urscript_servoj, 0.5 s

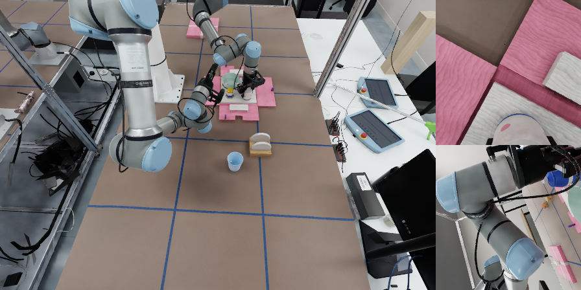R joints 24 -82 94 31 91 126, 341 -159 283, 27 96 0, -33 9 -94, 57. L joints -33 -161 -50 -101 -112 -7, 535 -78 47, 0 0 -100, -86 -52 0, 63. Camera 401 -1120 1004, -2 56 -83, 100 4 0
servoj([0.4159, -1.4245, 1.6334, 0.5379, 1.5820, 2.1911]) # right
rq_move(88) # right
servoj([-0.5683, -2.8018, -0.8689, -1.7671, -1.9474, -0.1290]) # left
rq_move(72) # left

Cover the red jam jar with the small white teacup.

rq_move(87) # right
servoj([-0.5682, -2.8046, -0.8616, -1.7726, -1.9473, -0.1228]) # left
rq_move(28) # left
